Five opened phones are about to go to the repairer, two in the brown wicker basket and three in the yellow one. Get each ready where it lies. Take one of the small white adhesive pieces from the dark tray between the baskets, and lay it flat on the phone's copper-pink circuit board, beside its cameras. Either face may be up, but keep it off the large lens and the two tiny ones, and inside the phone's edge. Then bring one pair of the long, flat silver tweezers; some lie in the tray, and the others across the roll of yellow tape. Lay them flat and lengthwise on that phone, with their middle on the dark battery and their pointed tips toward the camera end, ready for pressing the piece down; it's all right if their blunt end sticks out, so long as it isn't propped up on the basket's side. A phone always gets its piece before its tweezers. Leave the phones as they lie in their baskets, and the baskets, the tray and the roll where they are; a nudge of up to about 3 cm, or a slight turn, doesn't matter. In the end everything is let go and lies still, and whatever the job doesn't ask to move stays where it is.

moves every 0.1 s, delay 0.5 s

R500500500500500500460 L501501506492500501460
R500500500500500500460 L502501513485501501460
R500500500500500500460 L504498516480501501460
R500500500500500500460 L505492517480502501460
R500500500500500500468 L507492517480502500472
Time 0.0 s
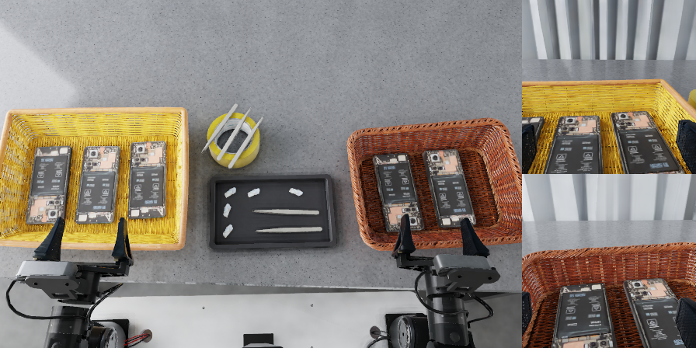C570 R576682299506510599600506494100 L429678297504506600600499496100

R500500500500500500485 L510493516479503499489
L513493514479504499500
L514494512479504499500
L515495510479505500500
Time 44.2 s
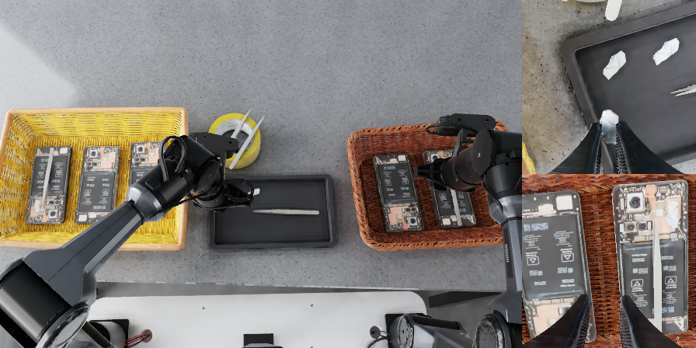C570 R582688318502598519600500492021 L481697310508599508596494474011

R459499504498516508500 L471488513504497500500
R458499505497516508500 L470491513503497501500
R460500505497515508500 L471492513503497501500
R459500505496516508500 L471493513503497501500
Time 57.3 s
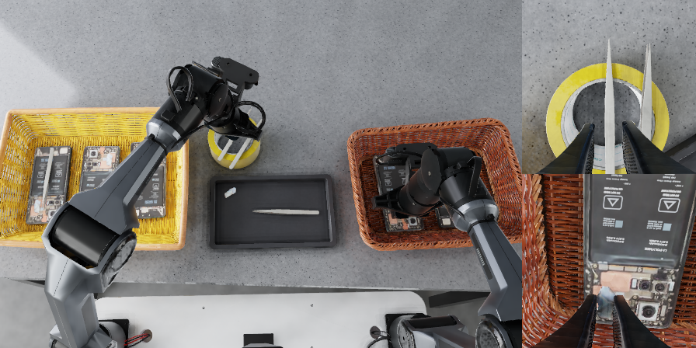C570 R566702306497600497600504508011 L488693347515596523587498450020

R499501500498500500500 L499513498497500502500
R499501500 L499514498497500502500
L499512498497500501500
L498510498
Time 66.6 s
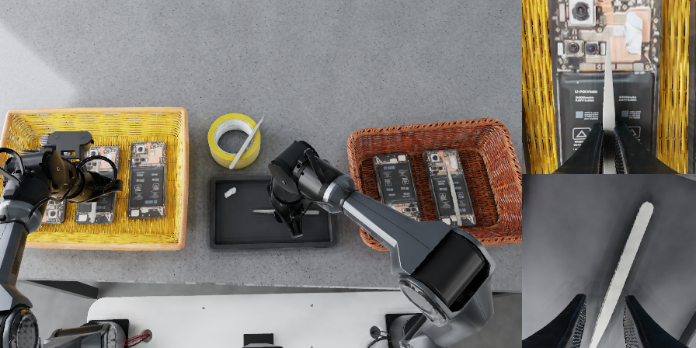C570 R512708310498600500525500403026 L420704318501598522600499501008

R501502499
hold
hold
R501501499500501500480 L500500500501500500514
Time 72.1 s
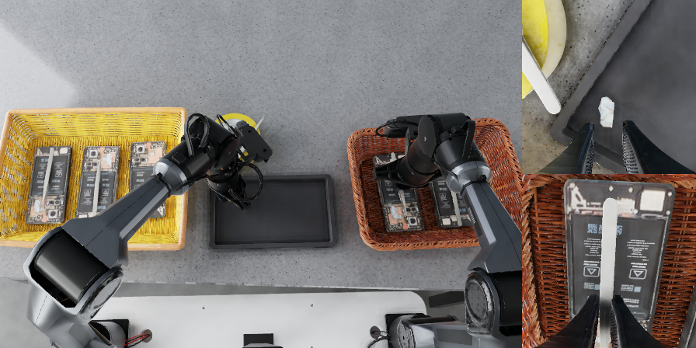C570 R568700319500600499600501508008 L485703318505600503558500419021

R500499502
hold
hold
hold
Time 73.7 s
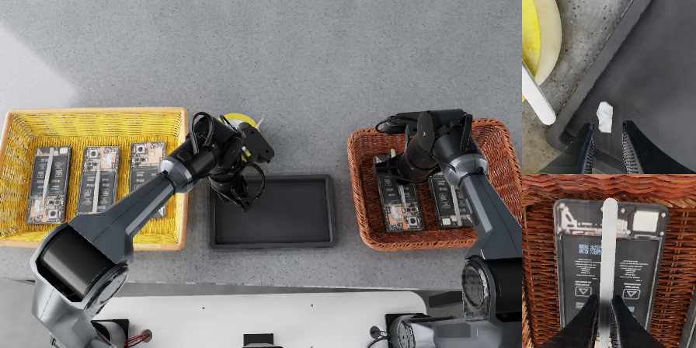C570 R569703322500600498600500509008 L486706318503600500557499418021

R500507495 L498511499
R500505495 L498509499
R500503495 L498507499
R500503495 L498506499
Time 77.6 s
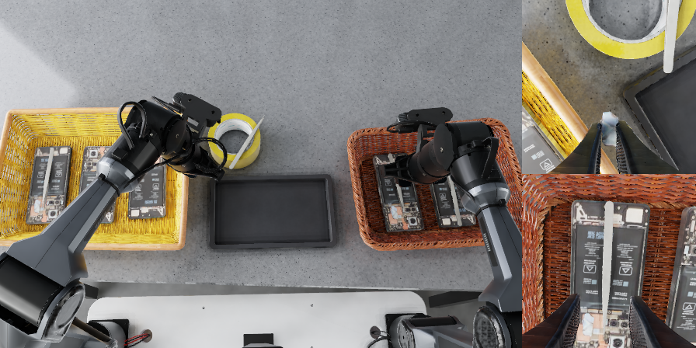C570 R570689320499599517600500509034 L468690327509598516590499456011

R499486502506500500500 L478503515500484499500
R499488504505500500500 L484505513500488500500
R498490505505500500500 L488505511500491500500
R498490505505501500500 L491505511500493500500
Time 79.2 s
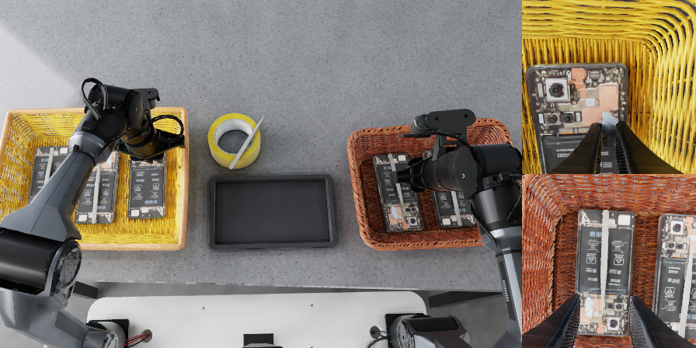C570 R570677317499595532600498508034 L448701334503600506600497504011

R498498505 L498495504
R499500504 L499496502
R499501504 L499497501
R500501503 L500497501
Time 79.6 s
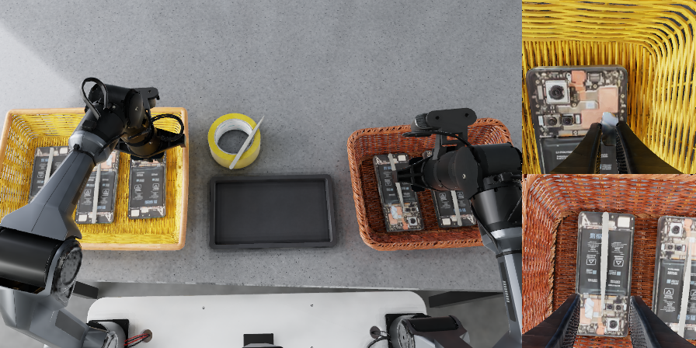C570 R570676318499594533600498509034 L448700335503600508600496504011

L500498500
hold
hold
hold
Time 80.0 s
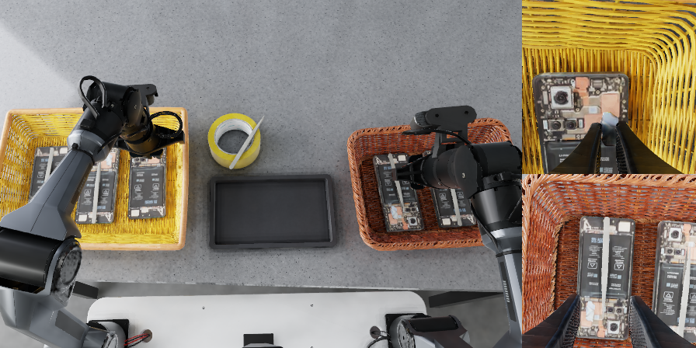C570 R570676319499594534600498509034 L448700336503600509600497505011

hold
hold
L499504500498500501500
L499507500496499501500
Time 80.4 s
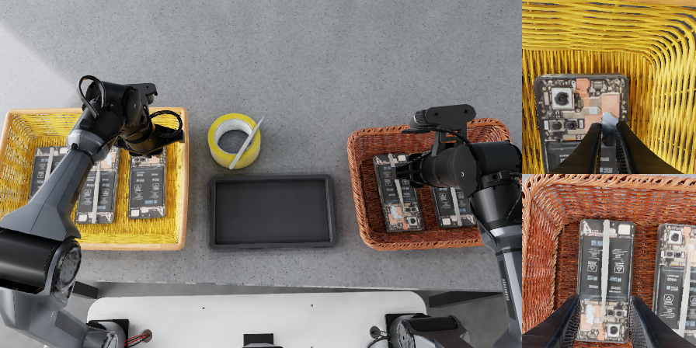C570 R570676319499594535600498509034 L448699337503600509600496505011

L499509500495499502500
L499512498494499502500
L499511497495500501500
L499511497495500501500
L499511497496500501500
L499512497496500501500
L500510497496500501500
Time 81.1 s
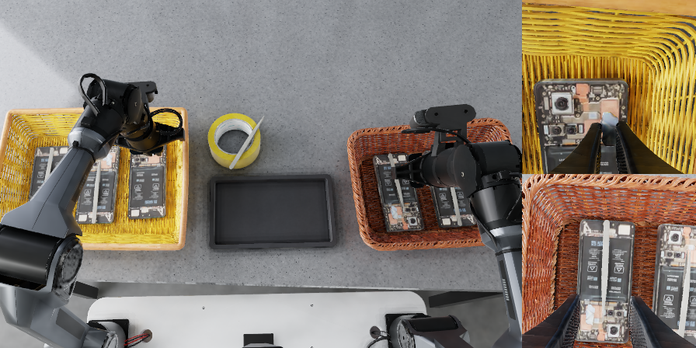C570 R570676319499594535600498509034 L448700338502600508600497506011

L499508496496500501500
L499507496497500501500
L499505497
L499505497
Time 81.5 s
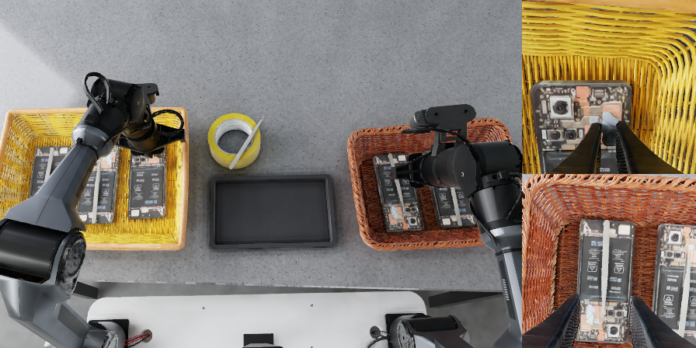C570 R570676319499594535600498509034 L448702337502600506600498506011

L499505496
L499505497
L499504498
L499503498
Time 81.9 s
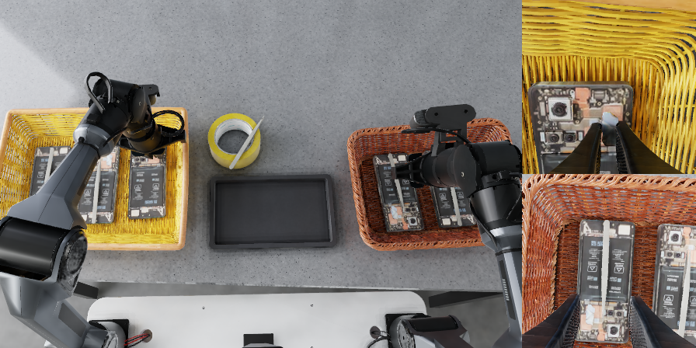C570 R570676319499594535600498509034 L448703337501600506600498506011

L500502498
L500501498
hold
hold
hold
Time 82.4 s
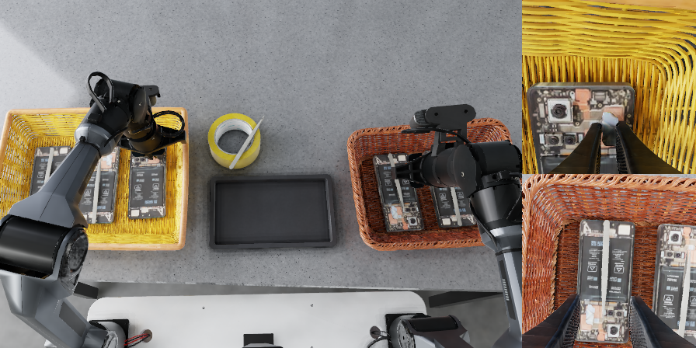C570 R570676319499594535600498509034 L448704337501600505600499506011

hold
L500500500500500500510
L500500500500500500510
L500500500500500500507
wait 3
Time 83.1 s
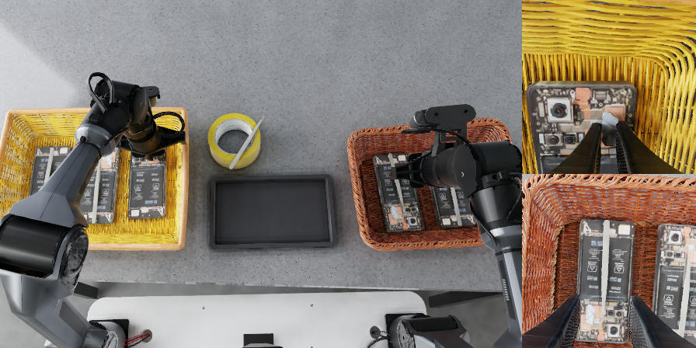C570 R570676319499594535600498509034 L448704337501600504600499506012

L502484500505501498500
L505468501511502496500
L519458503514507495500
L532455506516512494500
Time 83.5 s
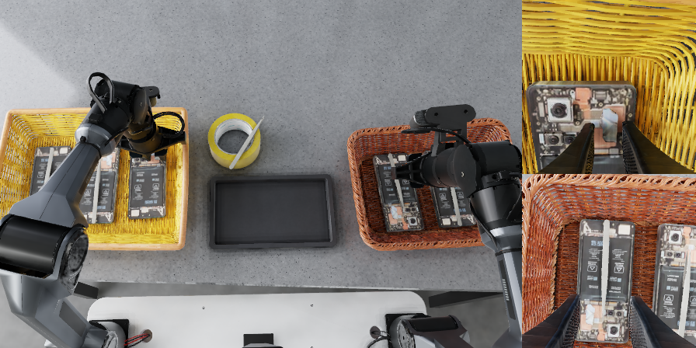C570 R570676319499594535600498509034 L448704337501600504600499506020

L543466507512516495500
L549475508510518495500
L545482508508516496500
L546489507506516497500
L548493508505516497500
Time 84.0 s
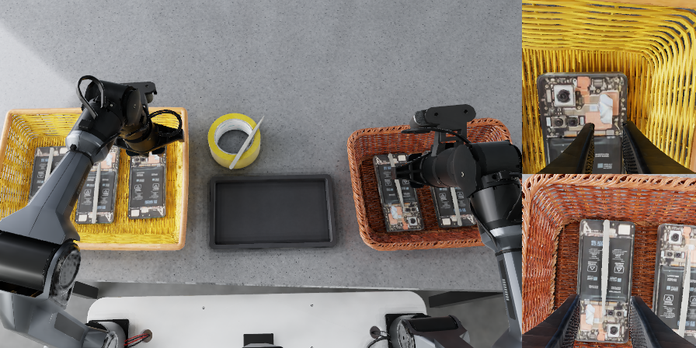C570 R570676319499594535600498509034 L449696337503599512600497503020

L546495508505516497500
L547495507505516497500
L546495507506516498500
L545494507506515498500
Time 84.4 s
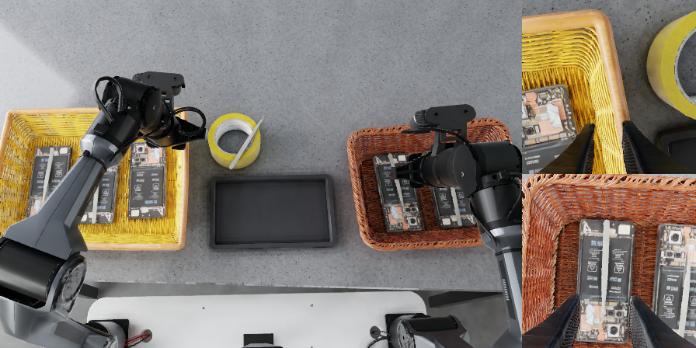C570 R570676319499594535600498509034 L463689339508598520598495483020

L533493506505511497500
L528494506505509498500
L525495506505508498500
L525495505504508498500
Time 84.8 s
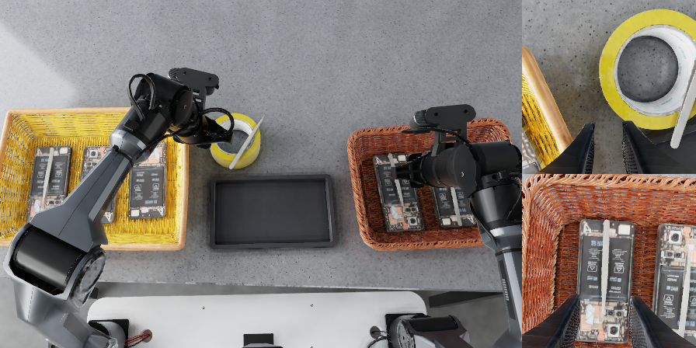C570 R570676319499594535600498509034 L476690340512597520594496467020

L522495505504507498500
L519493505505506497500
L517492505505505497500
L517491506505505497500
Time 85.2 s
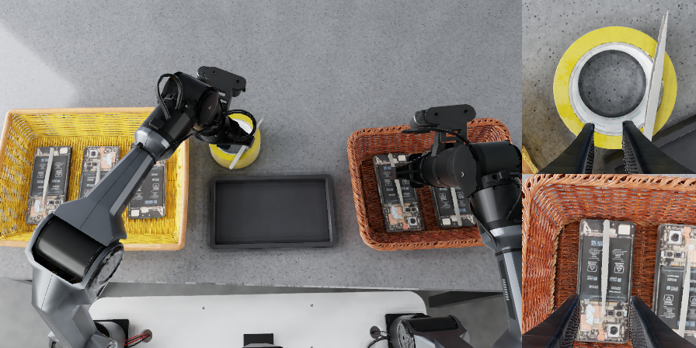C570 R570676319499594535600498509034 L485692341513597520590497457020

L518491506505505497500
L517491506505505497500
L515490505505504497500
L511489505505503497500
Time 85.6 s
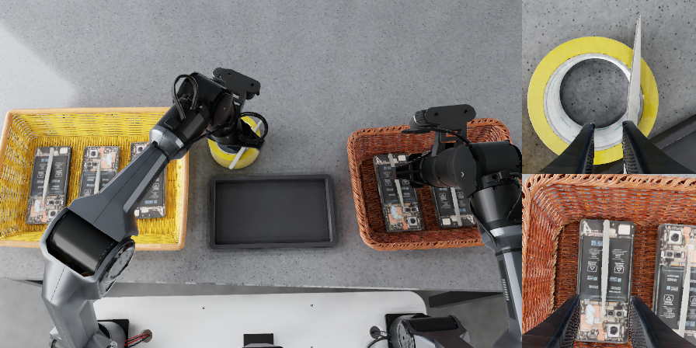C570 R570676319499594535600498509034 L489694341513597519588498452020

L509489505505502497500
L508488505505502497500
L508488505505502497500
L508488505505502497500
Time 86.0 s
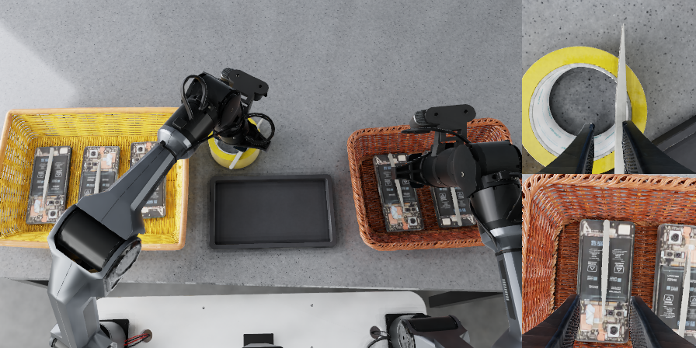C570 R570676319499594535600498509034 L492695342513597519586498449020

L507490505504502497500
L505491504503501497500
L503493503503501498500
L502495502
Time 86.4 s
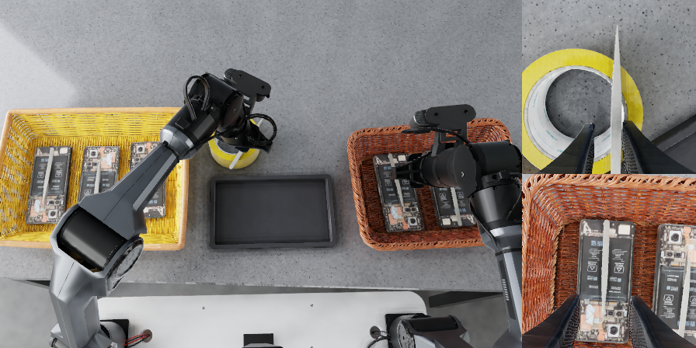C570 R570676319499594535600498509034 L492694342514597520586498449020

L501497501
hold
hold
hold
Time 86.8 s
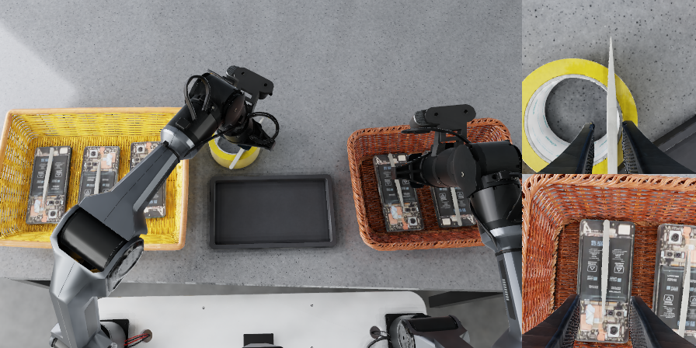C570 R570676319499594535600498509034 L494693343515596522585499447020

hold
hold
L500506498497500501500
L500511498495499503500
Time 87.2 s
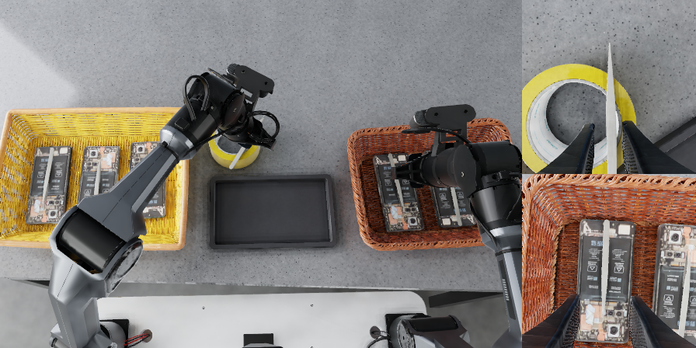C570 R570676319499594535600498509034 L494692343516596523585498447020

L500515497495499503500
L500517497494499504500
L500515497495499503500
L499514497496499503500
L498513497497499502500
L498513498497499502500
L498515498496499502500
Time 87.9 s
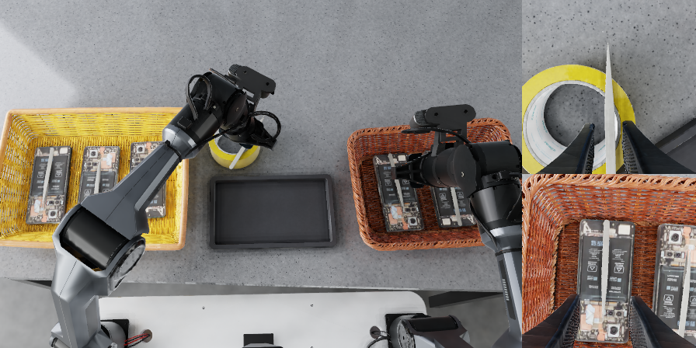C570 R570676319499594535600498509034 L495694343515596521585499447020

L499515499497499502500
L498513499497499502500
L498510499498499502500
L498508498
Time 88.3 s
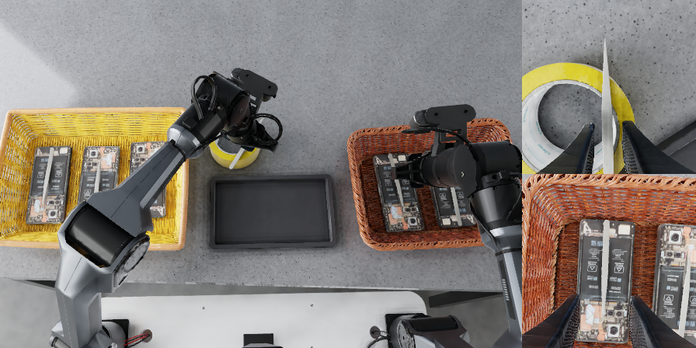C570 R570676319499594535600498509034 L495696343514597520585499447020

L498508498
L498508498
L498507499
L499506499
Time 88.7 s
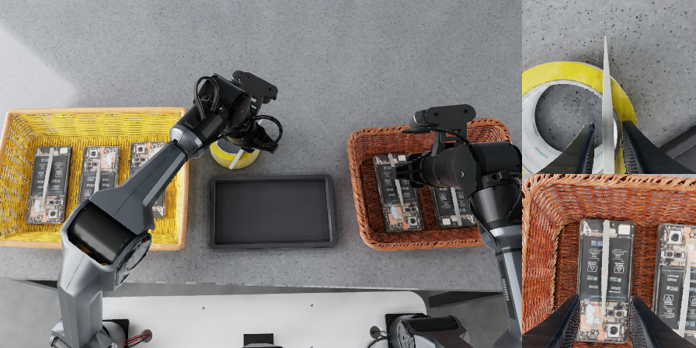C570 R570676319499594535600498509034 L495698343513597519585499447020

L499504499
L499502499
L499502499
L499502499
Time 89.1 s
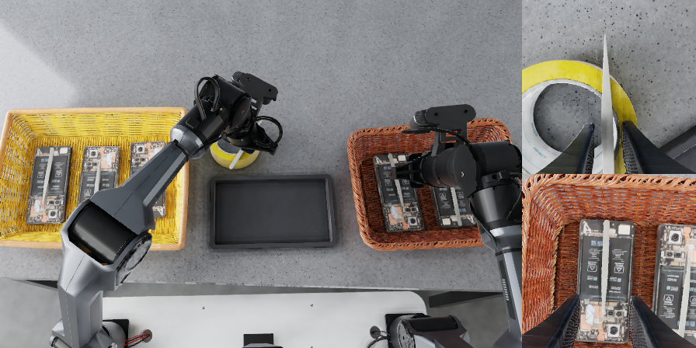C570 R570676319499594535600498509034 L495699342513598518585499447020

L499502499
L499502499
hold
hold
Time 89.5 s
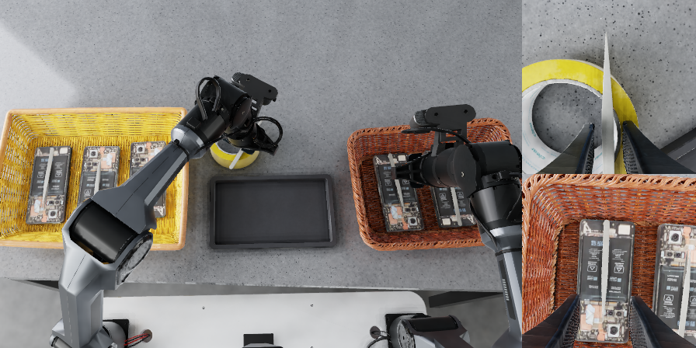C570 R570676319499594535600498509034 L495699342513598518585499448020

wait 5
L499501499499500500486
L499501499499500500486
L499501500499500500494
hold
hold
hold
L496485499503499498500
L493468499506498495500
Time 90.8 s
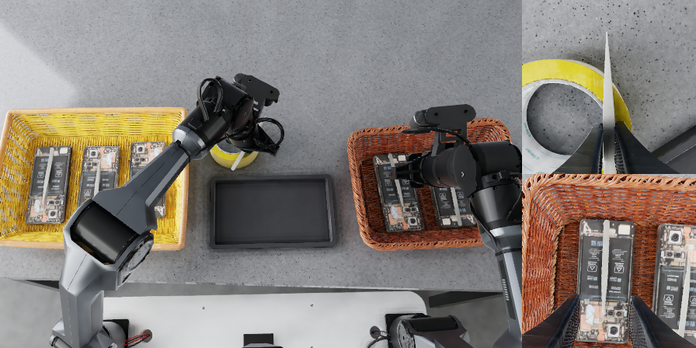C570 R570676319499594535600498509034 L495699342513598518585499447008

L478460493506493495500
L467452490507488494500
L461460487506485495500
L460471487504484497500
L461480488503485498500
L462485488502485499500
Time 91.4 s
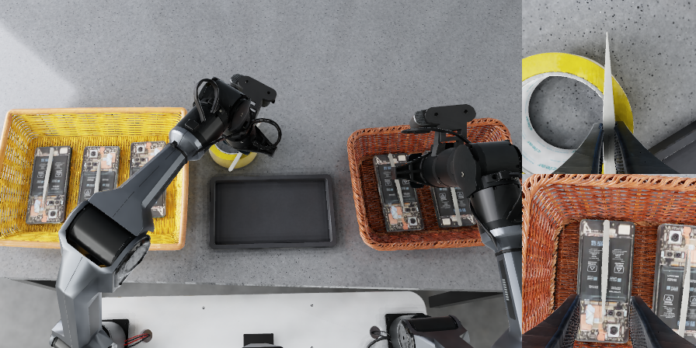C570 R570676319499594535600498509034 L492696340513597518586498449008

L461488488502485499500
L461490488502485499500
L461494488502485500500
L461496489502485500500
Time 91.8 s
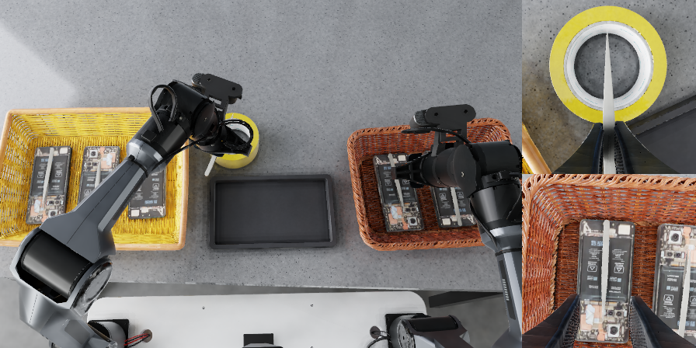C570 R570676319499594535600498509034 L478688335511597522593497464008

L461498489501485500500
L463504491501486500500
L468510492501488500500
L474512495501490501500
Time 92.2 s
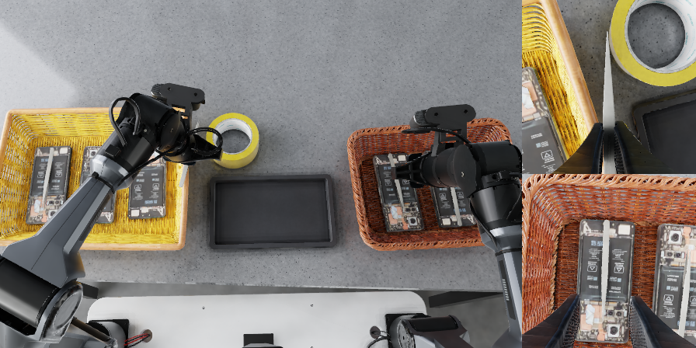C570 R570676319499594535600498509034 L464686329506597522598498481008

L482509500503493500500
L489510503504495500500
L494511505504497500500
L497511506504498500500
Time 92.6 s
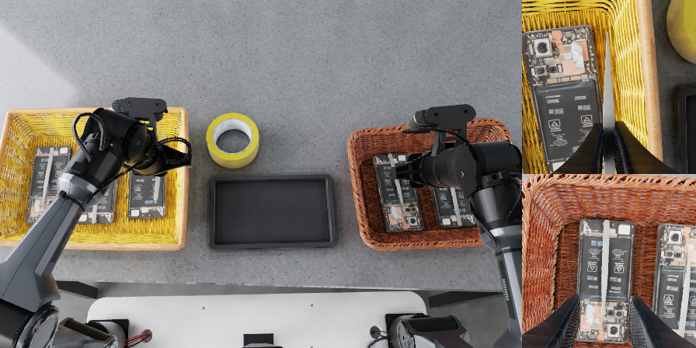C570 R570676319499594535600498509034 L451688323502598519600499497008

L498509507504499499500
L499507507504499499500
L499506507504499499500
L500506506503499500500
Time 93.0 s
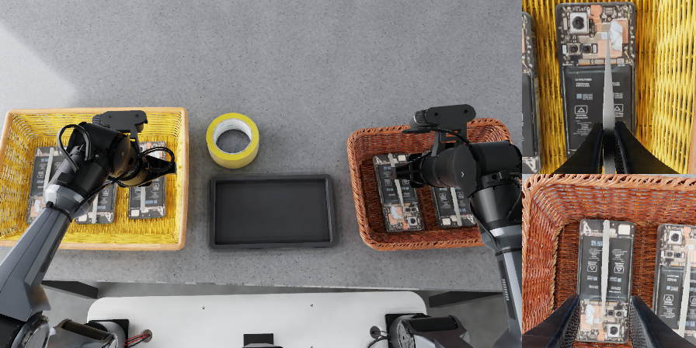C570 R570676319499594535600498509034 L446693320500598519600500504008

L500506506503499500500
L500505507503499500500
L500503507503500500500
L501501507503500500500
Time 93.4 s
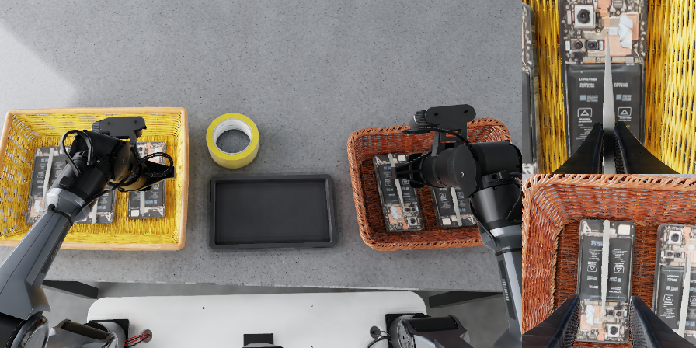C570 R570676319499594535600498509034 L445696320499598519600500505008

L501500507503500500500
L501500507503500500500
L502500507503500500500
L502499507503500500500
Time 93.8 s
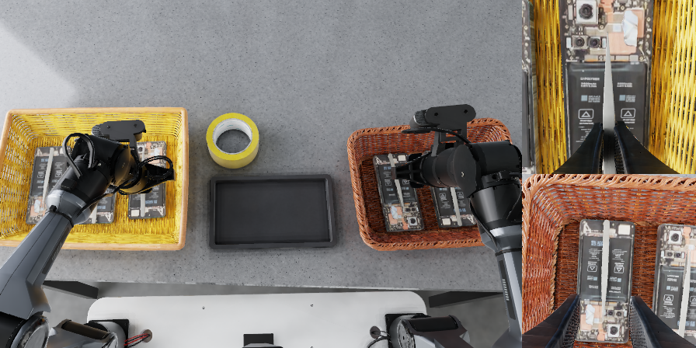C570 R570676319499594535600498509034 L444698319499598519600500506008

L501500506
L500500504
L501500503
hold
hold
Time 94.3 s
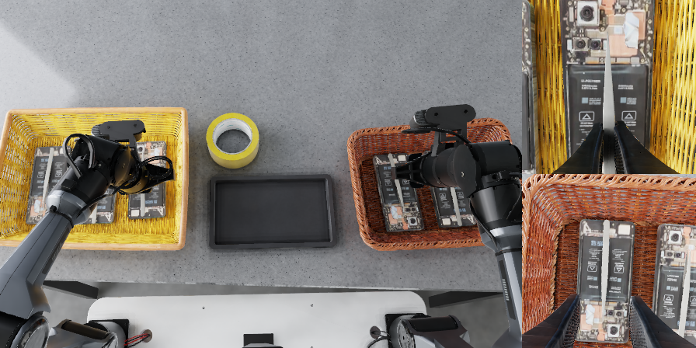C570 R570676319499594535600498509034 L444698320499598521600500506008

hold
hold
hold
hold
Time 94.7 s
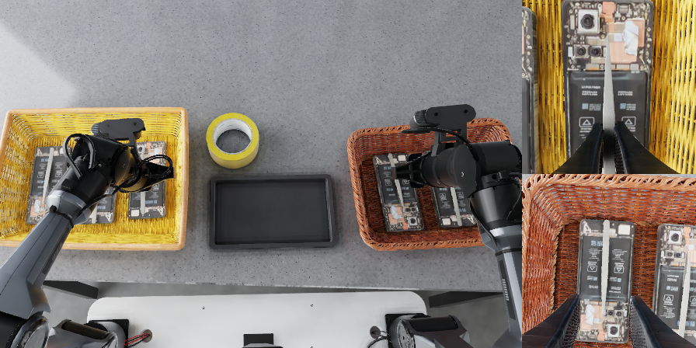C570 R570676319499594535600498509034 L444698321499598522600500506008

L501503501
L501507501
L501510500
L500512498499501500500
L500511497
L500510497
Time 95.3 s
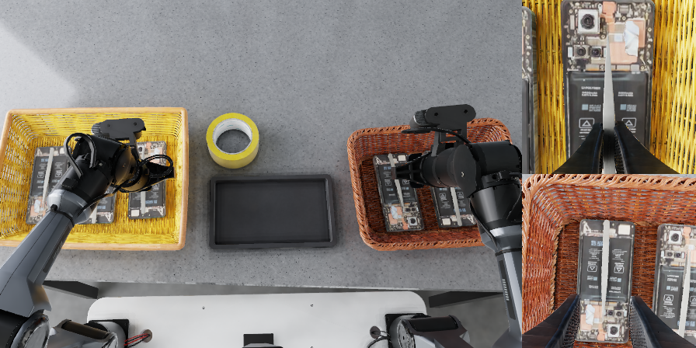C570 R570676319499594535600498509034 L444698321499598522600500506008

L500510496
L500512496
L500510496
L500507497
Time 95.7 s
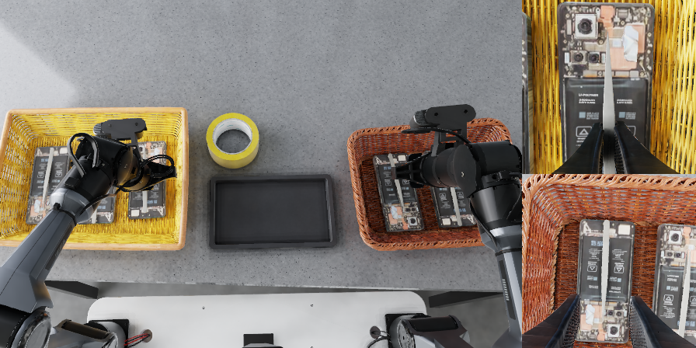C570 R570676319499594535600498509034 L444701322499597523600499506008

L500505497
L499504496
L499503496
L499503496
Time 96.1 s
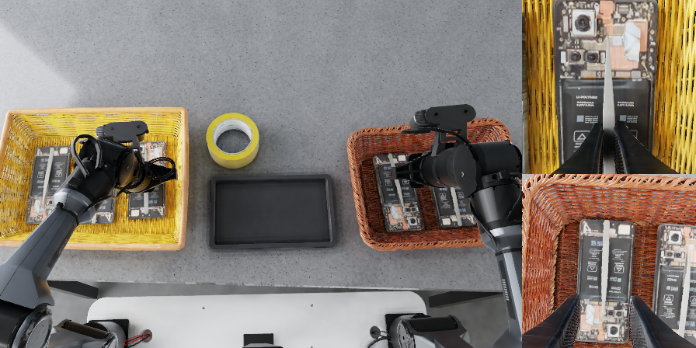C570 R570676319499594535600498509034 L444703322499597523600499506008

L500502497
L500501498
hold
hold
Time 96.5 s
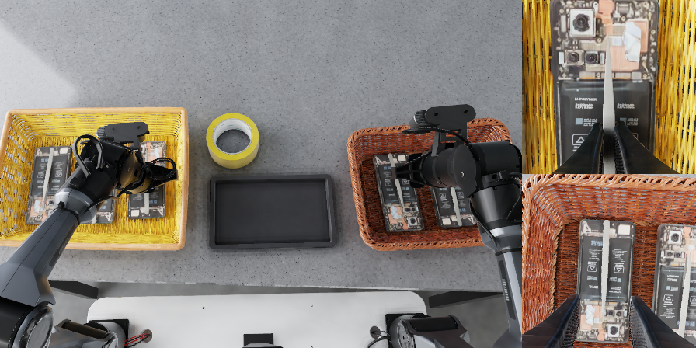C570 R570676319499594535600498509034 L444704322499597522600499506008

hold
hold
L500500500501500500527
L500500500501500500527
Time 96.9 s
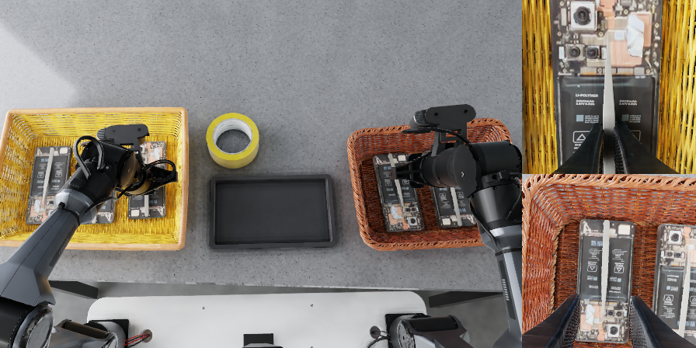C570 R570676319499594535600498509034 L444704321499598522600500506008

L500499500500500500516
hold
hold
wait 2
L498483500497500499500
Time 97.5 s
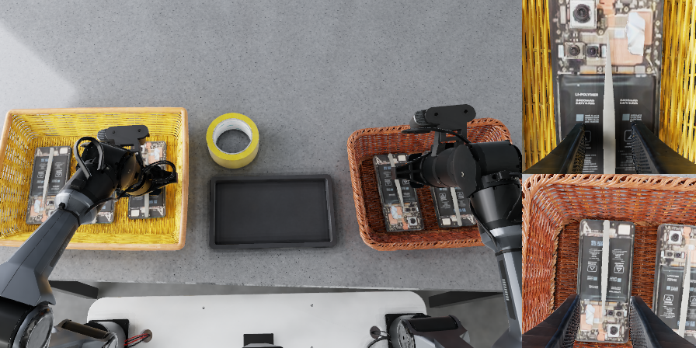C570 R570676319499594535600498509034 L444705321499598522600500506034

L495469500493500499500
L482461500494500499500
L470461498495500498500
L462464498501500498500
L459464499506500498500
L464463500511500499500
